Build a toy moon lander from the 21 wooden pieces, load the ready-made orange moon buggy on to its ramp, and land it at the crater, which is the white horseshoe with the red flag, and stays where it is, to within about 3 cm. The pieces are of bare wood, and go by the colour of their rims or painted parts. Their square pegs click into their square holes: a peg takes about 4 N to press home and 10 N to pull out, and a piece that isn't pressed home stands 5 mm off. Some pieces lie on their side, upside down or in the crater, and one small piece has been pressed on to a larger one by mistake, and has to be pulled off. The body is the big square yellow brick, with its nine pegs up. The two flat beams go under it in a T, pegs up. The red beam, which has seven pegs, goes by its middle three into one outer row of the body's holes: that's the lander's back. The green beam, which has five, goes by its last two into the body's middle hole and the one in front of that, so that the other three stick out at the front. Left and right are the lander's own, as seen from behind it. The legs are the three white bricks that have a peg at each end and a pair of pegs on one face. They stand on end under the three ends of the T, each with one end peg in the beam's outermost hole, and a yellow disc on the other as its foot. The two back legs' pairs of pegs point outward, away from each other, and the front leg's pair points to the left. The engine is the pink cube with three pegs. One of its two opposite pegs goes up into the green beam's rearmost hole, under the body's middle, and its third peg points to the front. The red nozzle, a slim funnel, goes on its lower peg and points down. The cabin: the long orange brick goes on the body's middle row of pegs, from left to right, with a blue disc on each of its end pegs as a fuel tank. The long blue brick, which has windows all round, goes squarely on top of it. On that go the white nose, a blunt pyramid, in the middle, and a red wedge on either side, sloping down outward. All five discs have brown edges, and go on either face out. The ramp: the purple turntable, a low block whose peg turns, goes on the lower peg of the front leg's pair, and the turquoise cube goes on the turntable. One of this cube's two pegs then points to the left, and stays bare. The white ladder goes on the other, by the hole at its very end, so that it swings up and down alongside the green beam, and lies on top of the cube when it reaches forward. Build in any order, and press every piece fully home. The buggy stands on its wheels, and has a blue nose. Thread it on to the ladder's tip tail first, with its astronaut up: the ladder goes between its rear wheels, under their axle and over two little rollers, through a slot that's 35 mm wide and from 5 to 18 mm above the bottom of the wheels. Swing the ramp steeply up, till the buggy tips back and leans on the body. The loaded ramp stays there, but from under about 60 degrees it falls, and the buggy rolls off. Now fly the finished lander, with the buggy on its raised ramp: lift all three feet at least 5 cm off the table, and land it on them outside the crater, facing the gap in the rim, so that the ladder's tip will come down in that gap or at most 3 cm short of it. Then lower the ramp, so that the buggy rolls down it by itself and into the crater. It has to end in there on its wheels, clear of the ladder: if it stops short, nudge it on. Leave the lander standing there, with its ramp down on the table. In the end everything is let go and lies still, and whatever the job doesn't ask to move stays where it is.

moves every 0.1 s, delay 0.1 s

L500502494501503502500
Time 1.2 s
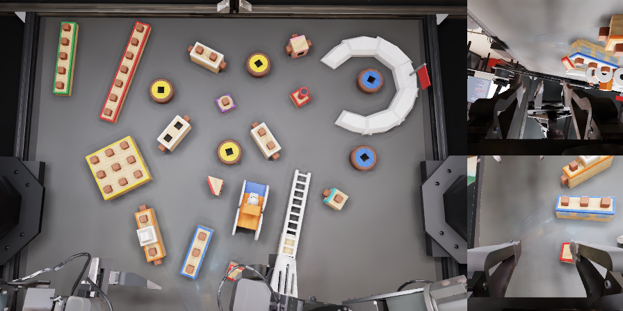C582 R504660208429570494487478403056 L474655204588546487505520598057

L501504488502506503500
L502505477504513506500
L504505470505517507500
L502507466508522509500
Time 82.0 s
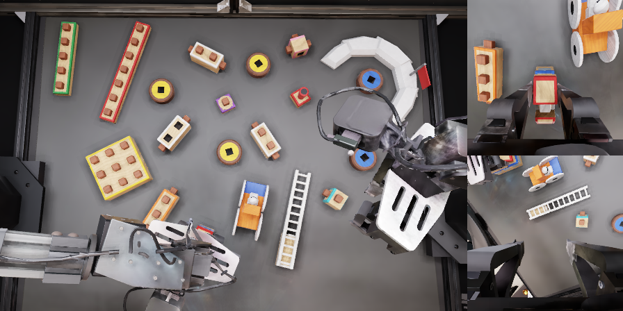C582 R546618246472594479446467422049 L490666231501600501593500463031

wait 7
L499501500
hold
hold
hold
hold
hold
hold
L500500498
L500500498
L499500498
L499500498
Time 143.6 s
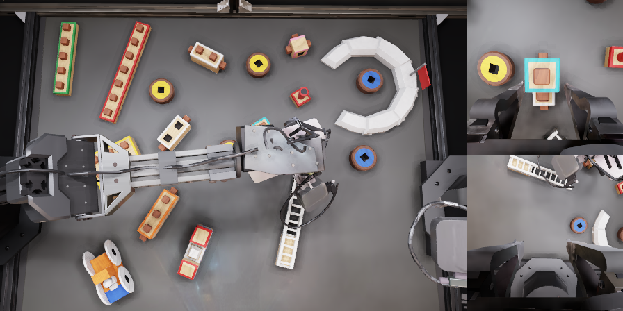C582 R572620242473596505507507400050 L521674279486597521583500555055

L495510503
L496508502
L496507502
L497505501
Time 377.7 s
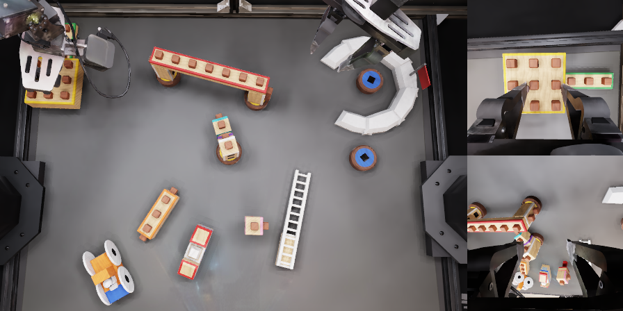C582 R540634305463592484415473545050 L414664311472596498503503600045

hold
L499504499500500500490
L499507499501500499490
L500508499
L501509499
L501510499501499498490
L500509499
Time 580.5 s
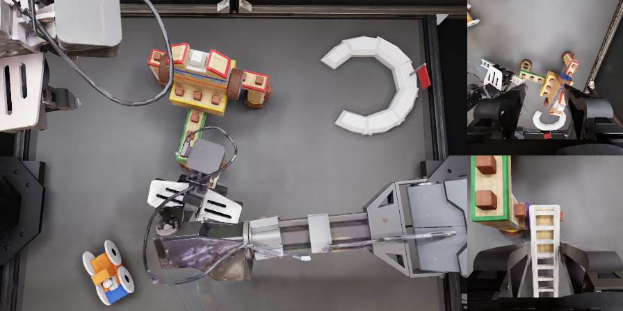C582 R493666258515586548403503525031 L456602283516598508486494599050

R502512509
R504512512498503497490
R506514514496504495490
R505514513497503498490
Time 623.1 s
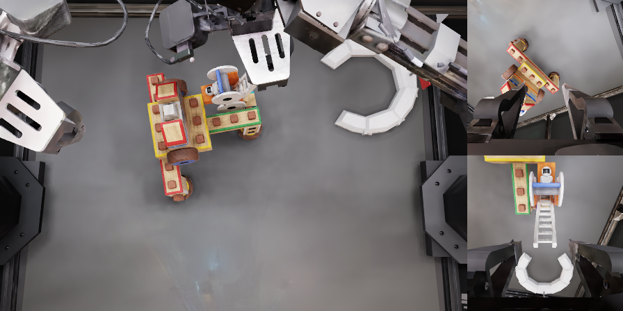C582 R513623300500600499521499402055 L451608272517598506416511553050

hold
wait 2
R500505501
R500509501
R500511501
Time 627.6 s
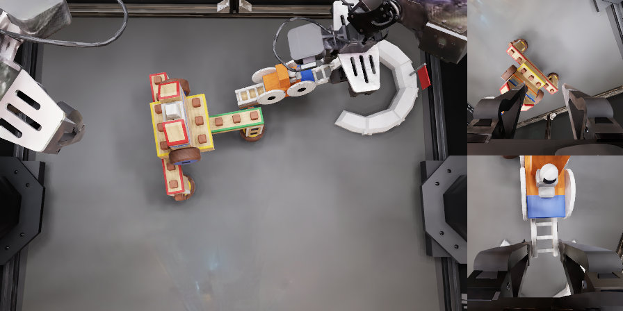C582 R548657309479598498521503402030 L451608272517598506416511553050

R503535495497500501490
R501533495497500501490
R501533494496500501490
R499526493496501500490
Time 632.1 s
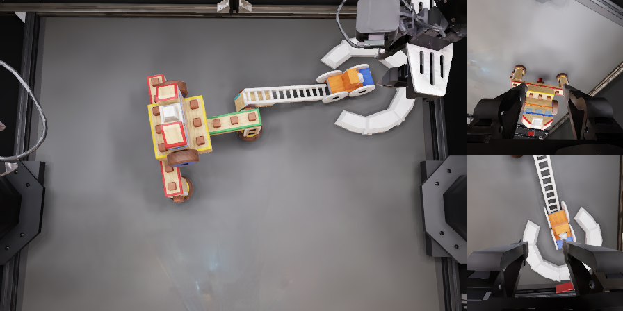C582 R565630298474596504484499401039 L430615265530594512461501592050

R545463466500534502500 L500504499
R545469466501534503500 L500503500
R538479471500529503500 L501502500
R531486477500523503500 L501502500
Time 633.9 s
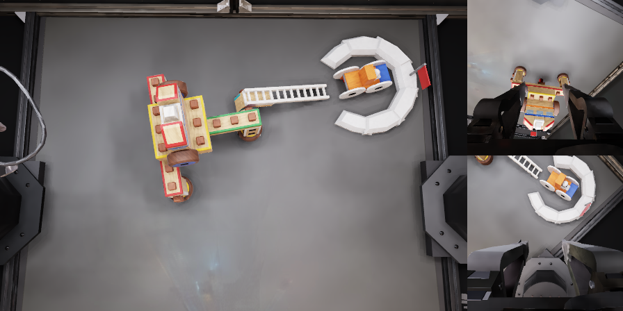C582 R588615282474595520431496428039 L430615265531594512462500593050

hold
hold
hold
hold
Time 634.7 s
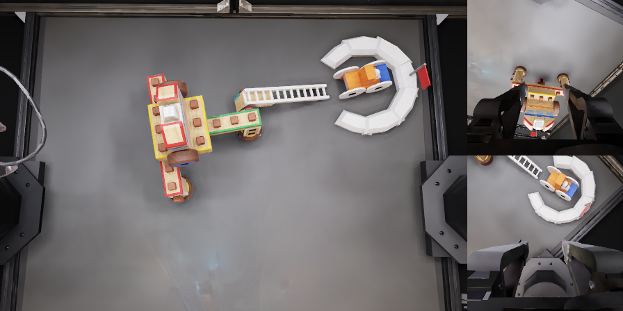C582 R588615282474594520431496428039 L430615265531594512462500593050

hold
hold
hold
hold
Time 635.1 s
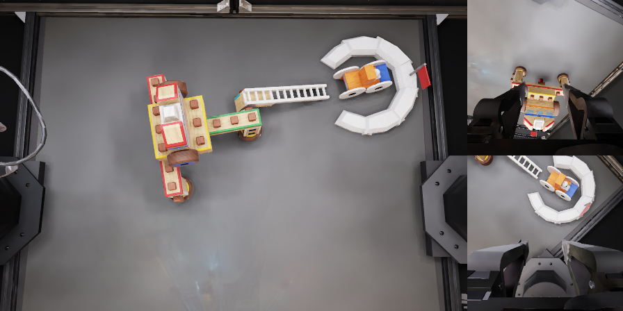C582 R588615282474594520430496428039 L430615265531594512462500593050

done
